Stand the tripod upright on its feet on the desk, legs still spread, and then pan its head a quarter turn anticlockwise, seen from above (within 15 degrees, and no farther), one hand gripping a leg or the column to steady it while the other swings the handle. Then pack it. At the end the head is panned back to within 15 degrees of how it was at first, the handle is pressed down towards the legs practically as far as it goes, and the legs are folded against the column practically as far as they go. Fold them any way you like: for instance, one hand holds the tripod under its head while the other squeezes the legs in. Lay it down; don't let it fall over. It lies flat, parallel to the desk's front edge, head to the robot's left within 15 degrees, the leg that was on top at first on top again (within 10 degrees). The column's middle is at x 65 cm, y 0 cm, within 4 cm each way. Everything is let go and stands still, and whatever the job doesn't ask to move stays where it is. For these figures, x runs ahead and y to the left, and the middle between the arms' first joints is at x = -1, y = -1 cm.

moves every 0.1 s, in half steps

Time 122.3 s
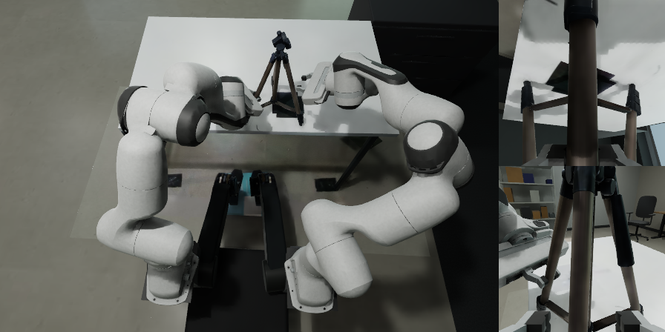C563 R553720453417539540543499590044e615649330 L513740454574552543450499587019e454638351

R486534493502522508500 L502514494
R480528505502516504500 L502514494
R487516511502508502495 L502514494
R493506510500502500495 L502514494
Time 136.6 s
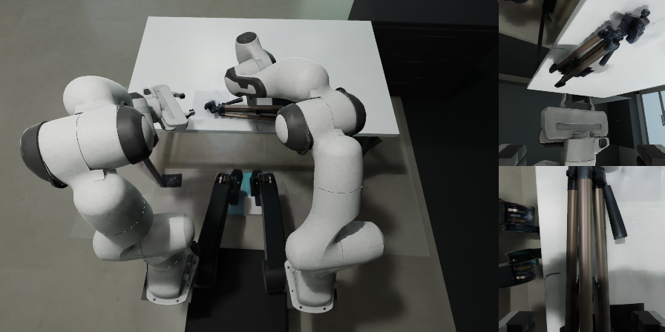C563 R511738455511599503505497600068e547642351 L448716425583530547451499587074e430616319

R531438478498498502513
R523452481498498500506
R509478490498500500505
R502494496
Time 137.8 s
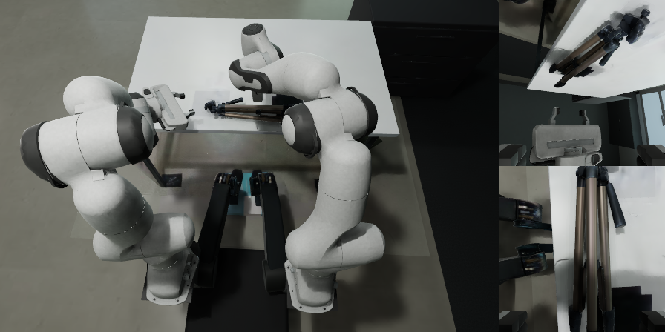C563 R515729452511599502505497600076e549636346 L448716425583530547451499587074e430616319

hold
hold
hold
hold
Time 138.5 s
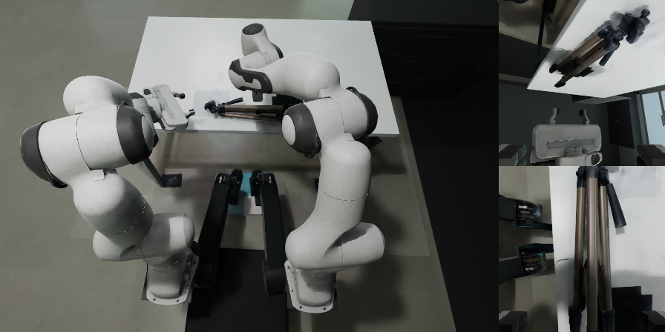C563 R515729452511599502504497600076e549636346 L448716425583530547451499587074e430616319

done
